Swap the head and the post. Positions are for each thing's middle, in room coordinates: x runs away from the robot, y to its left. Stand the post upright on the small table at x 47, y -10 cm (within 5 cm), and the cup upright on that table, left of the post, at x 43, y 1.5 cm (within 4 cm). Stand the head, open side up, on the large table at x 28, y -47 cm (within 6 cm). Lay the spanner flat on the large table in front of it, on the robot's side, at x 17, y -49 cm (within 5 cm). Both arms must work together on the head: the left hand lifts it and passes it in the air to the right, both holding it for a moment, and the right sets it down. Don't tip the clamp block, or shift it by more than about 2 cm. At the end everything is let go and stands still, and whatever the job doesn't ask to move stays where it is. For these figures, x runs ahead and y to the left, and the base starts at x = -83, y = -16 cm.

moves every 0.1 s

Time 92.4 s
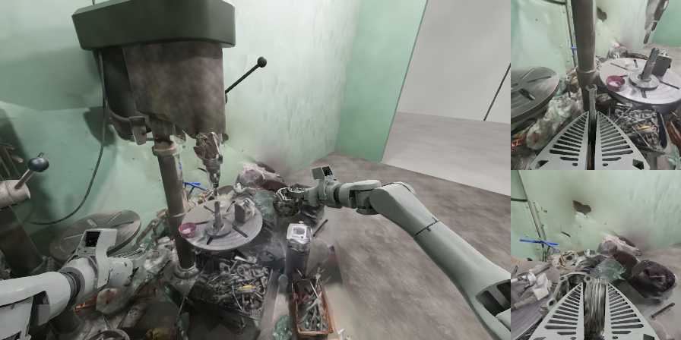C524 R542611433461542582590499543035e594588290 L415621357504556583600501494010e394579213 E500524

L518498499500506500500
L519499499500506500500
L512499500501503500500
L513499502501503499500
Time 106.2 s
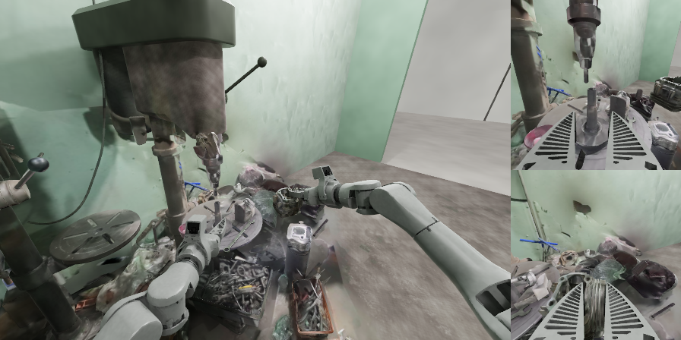C524 R542611433461542582590499543035e594588290 L463616389506522597600502493059e409600244 E500524

L495496505
L497497503
L498497502
L498497502
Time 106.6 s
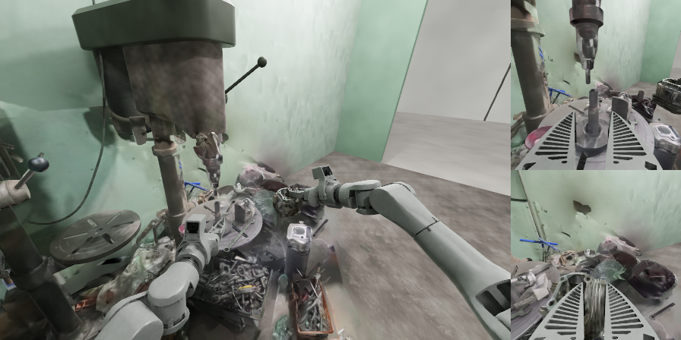C524 R542611433461542582590499543035e594588290 L462616390506521598600502494059e409600244 E500524

L498497502
L499498501
hold
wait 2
L500502506
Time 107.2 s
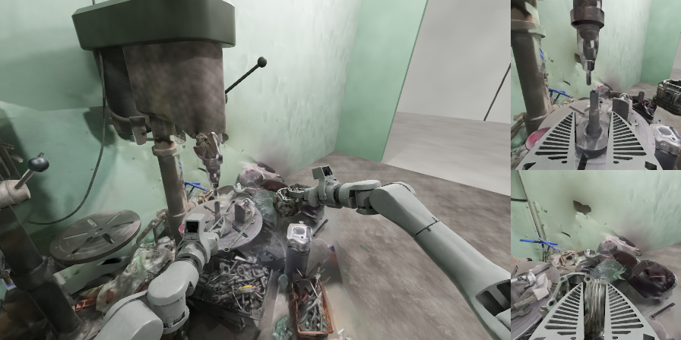C524 R542611433461542582590499543035e594588290 L462616391505521598600502494059e410600245 E500524

L501504511
L503504513
L504502508
L503502508
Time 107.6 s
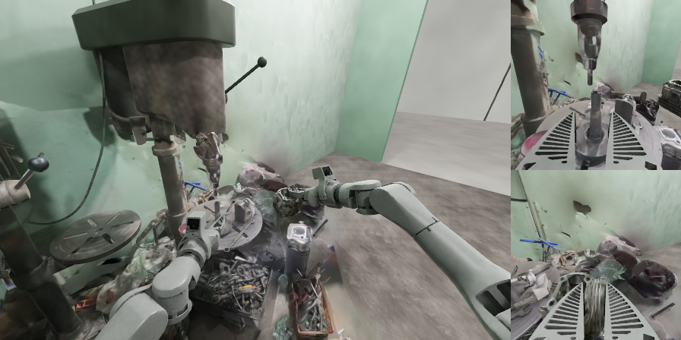C524 R542611433461542582590499543035e594588290 L461617395505521598600502495059e411601248 E500524

L504504509
L504503510
L504502509500500500500
L503501506
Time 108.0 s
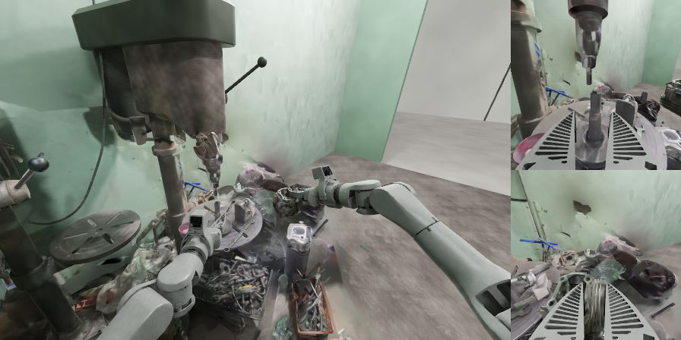C524 R542611433461542582590499543035e594588290 L462618398505521598600501495059e412601251 E500524

L503502505
L503503506
L503502506
L503501506
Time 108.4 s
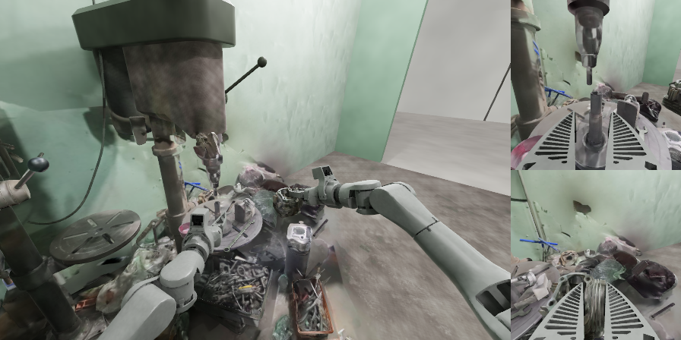C524 R542611433461542582590499543035e594588290 L462619401504521598600501495059e413601253 E500524

L504501505
L504501505
L503501504
L503501504
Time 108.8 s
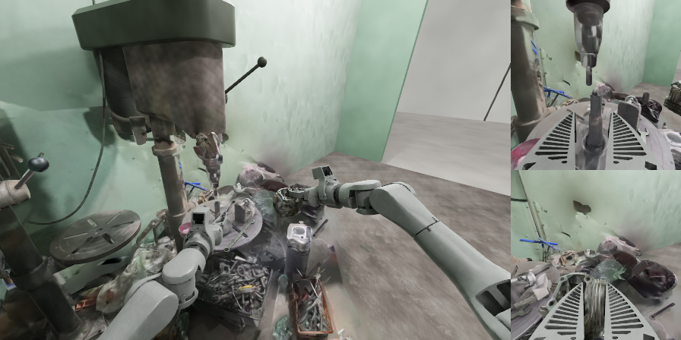C524 R542611433461542582590499543035e594588290 L462619403504521598600501495059e413601255 E500524

L503502504
L504502504
L504501504
L503501504
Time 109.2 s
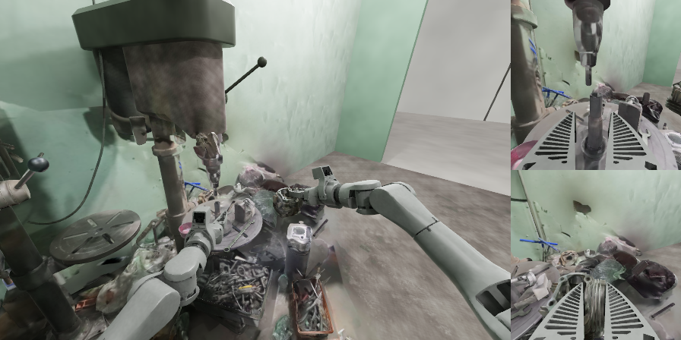C524 R542611433461542582590499543035e594588290 L462620405504521598600501495059e414601256 E500524

L503501504
L504501504
L504501504
L503501502500500501460
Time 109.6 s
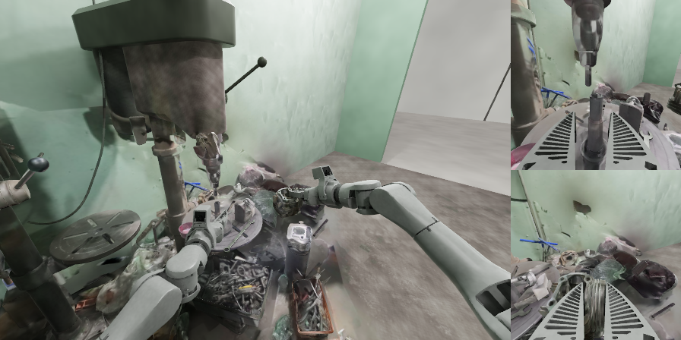C524 R542611433461542582590499543035e594588290 L462620406504521598600501495050e414601258 E500524

L503501500500500501460
L502501500500500501460
L500501500500500501475
L500502500500500501475
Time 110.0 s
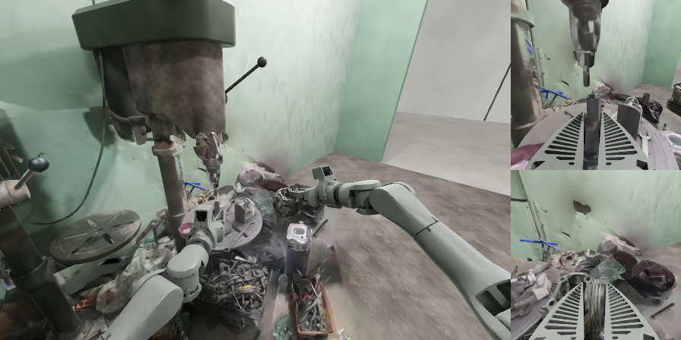C524 R542611433461542582590499543035e594588290 L463620407505521598600502495026e415602258 E500524

L500502499500500501475
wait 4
L500495499
L500489498
L501485498
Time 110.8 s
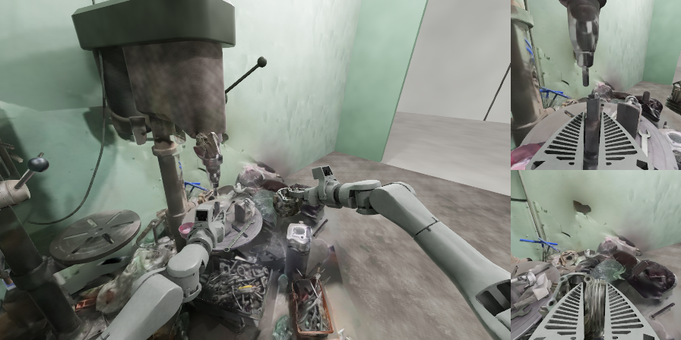C524 R542611433461542582590499543035e594588290 L463620406504522597600503495026e414601258 E500524

L501484499
L500479498
L498476497
L498475495
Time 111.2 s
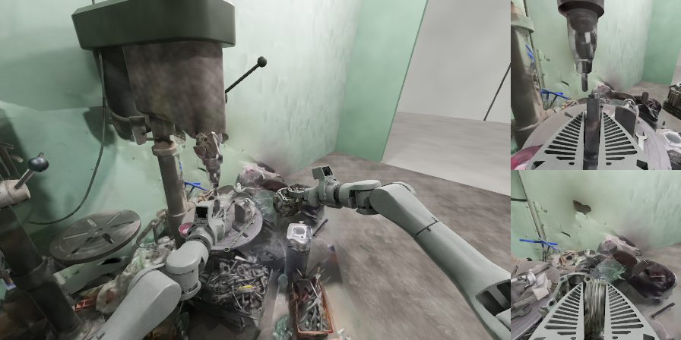C524 R542611433461542582590499543035e594588290 L464616404505523597600503495026e414601257 E500524

L499477494
L499480496
L498481495
L496481492
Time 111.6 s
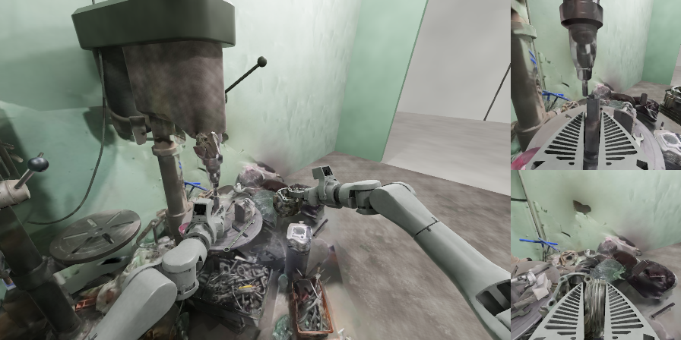C524 R542611433461542582590499543035e594588290 L464612401505523597600503495026e413601256 E500524

L495480490
L496481490
L496481490e501502491
L497484494e502502493
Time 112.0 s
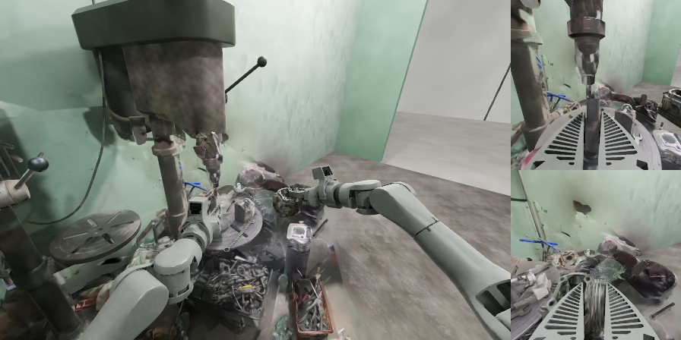C524 R542611433461542582590499543035e594588290 L462608397504523597600503495026e412601252 E500524

L495486494502499499490
L493487492
L489487490502498499490
L489488490
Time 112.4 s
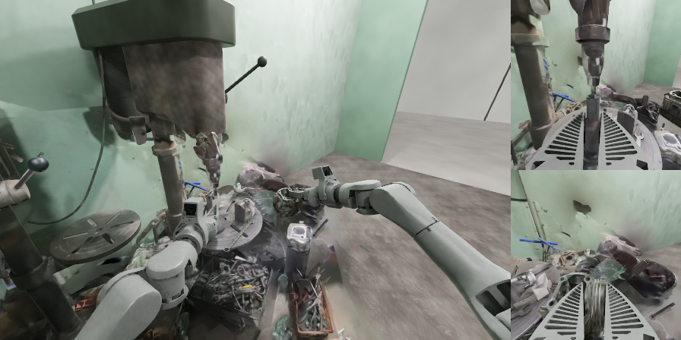C524 R542611433461542582590499543035e594588290 L459606393503523597600503497026e411601249 E500524

L490488490
L489488490502499499490
L492489492
L492490492502499499490
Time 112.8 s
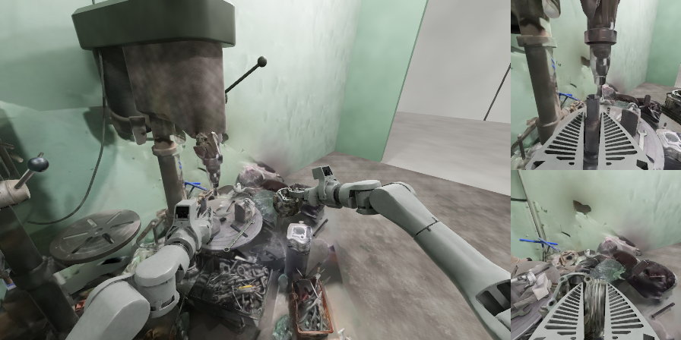C524 R542611433461542582590499543035e594588290 L455606389501523597600502498026e410600244 E500524

L490488492
L489488491502498499490
L489487491
L489488491
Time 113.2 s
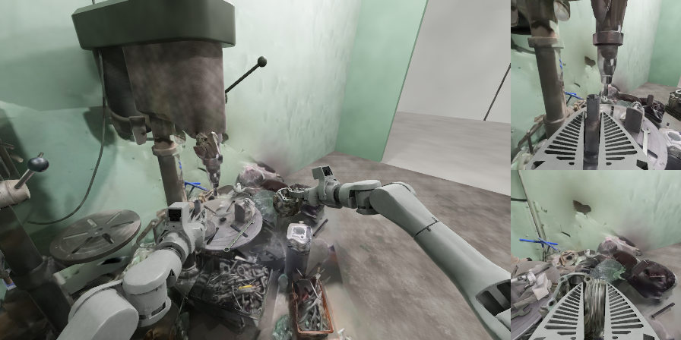C524 R542611433461542582590499543035e594588290 L451605386499523597600502500026e408599239 E500524

L488489492502499500490
L491489491
L492488492503499499490
L490488493503498499490
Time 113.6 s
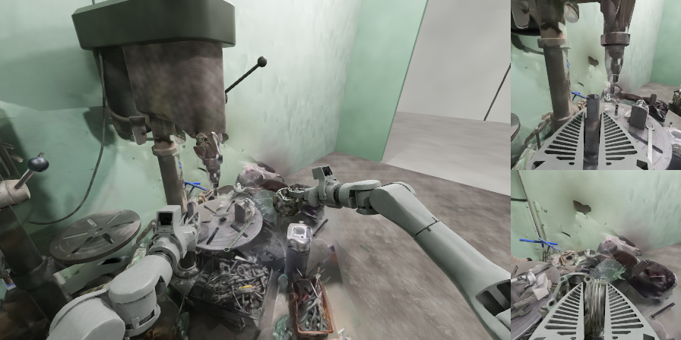C524 R542611433461542582590499543035e594588290 L447605382498523597600503501026e407598234 E500524

L489488494502498499490
L486487494503498499490
L487488493
L488489492502499500490
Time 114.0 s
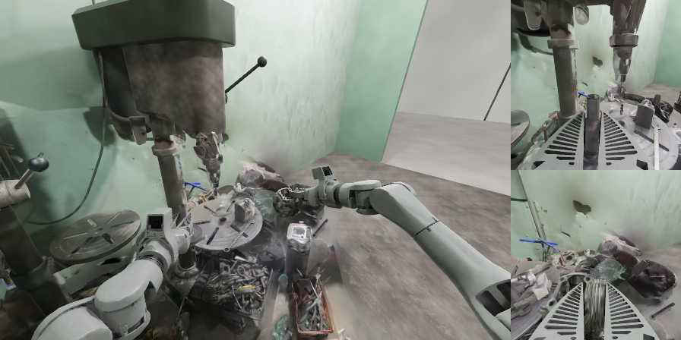C524 R542611433461542582590499543035e594588290 L441605379496523597600503504026e406597230 E500524

L488488493
L489489493502498499490
L492489495502498499490e503500491
L491488498503498499490
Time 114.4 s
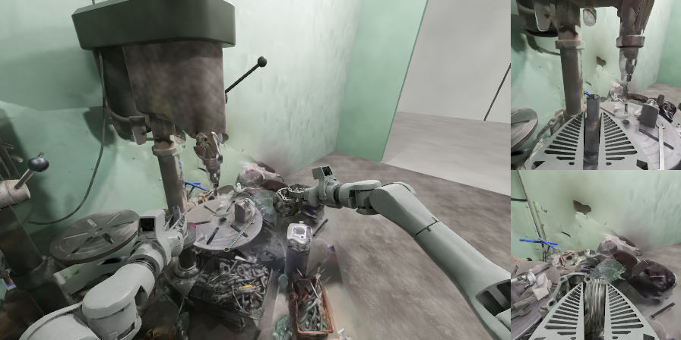C524 R542611433461542582590499543035e594588290 L438605376493523597600502506026e405596226 E500524

L486488499503498500490
L484489499502498500490
L484489499502497499490
L487490499502498499490
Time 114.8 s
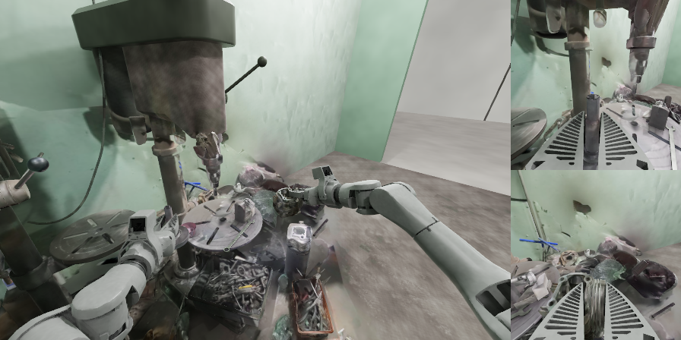C524 R542611433461542582590499543035e594588290 L432604375490523597600503510026e405595224 E500524

L487491499502498499490
L485490500502497500490
L491490500502498499490
L488491501503498500490
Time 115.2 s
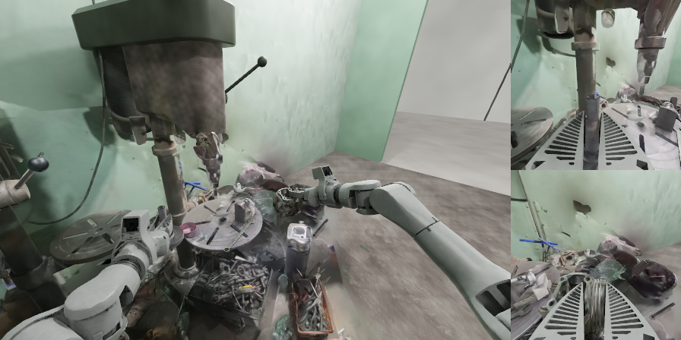C524 R542611433461542582590499543035e594588290 L427604375487523596599502512026e405595222 E500524

L485492502502497500490
L483490503502497500490
L483489503502497500490
L484490503502497500490
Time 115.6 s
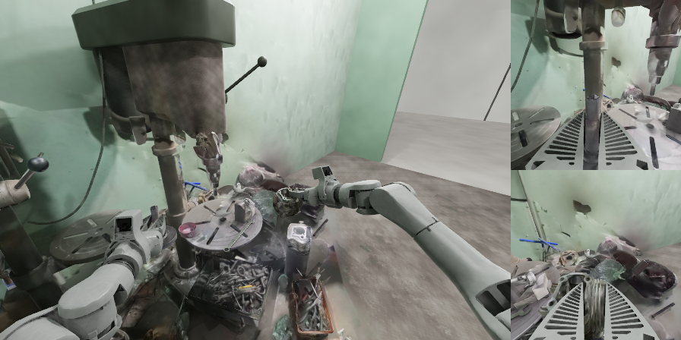C524 R542611433461542582590499543035e594588290 L422604375484523596599503516026e405594222 E500524

L485491503502497499490e505504499
L483490503503497499490e505504499
L485490503503497500490
L485489503503497500490
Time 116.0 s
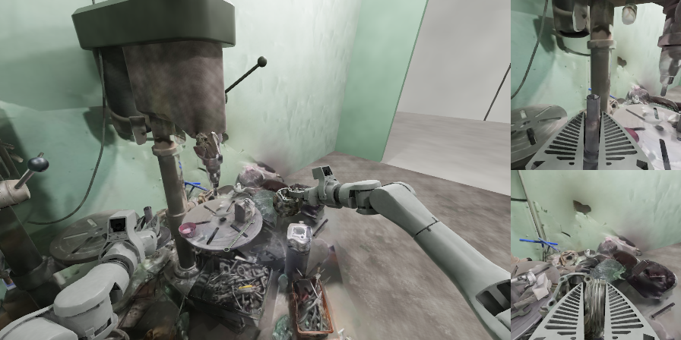C524 R542611433461542582590499543035e594588290 L417605375480523595598503520026e407595221 E500524

L484488504503497500490
L482486504503497500490
L483486504503497500490
L484488504503497500490
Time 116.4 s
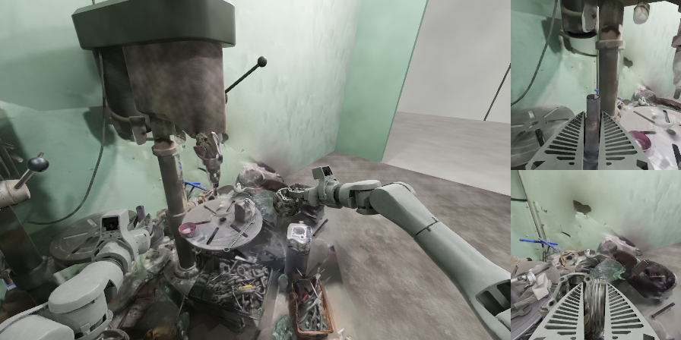C524 R542611433461542582590499543035e594588290 L411605376477523595597503523026e407595221 E500524

L484489504502497500490
L483487504502497500490
L484488503503497500490
L485490503502497500490
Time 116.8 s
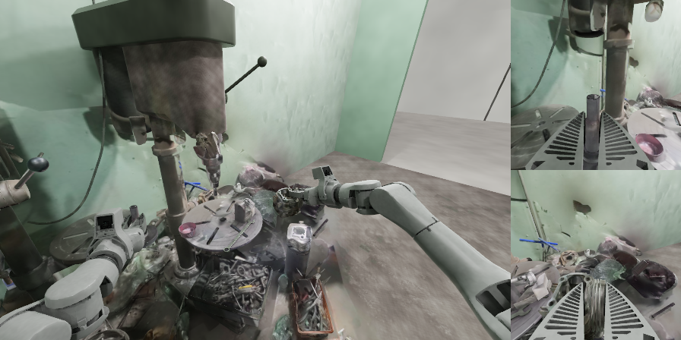C524 R543611433461542582590499543035e594588290 L405605377474523594596503527026e407596222 E500524

L484489504503497500490
L482488504503496500490
L483488504503496500490
L482486505503497500490
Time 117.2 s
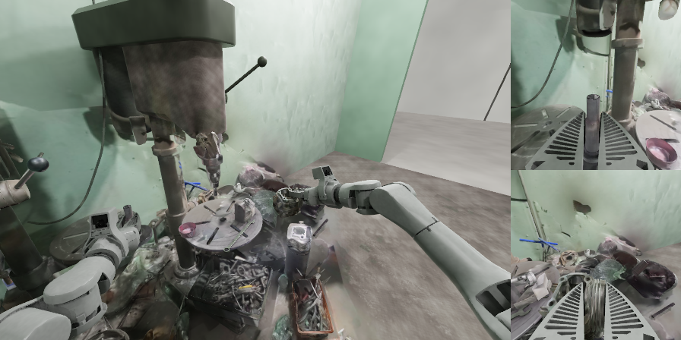C524 R543611433461542582590499543035e594588290 L400605377470523592595503531026e407596224 E500524

L482488504502497500490
L483488504502497500490
L488489504502498500490
L486490505503497500490
